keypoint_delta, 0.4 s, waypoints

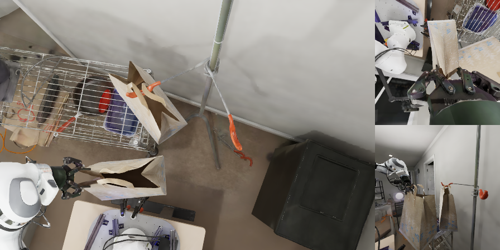R -360 1074 -38, 50 87 -3, -4 6 100, 57. Camera 1469, 0 99 14, 100 0 0

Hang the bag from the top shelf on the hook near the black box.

R679513476502502548504495468
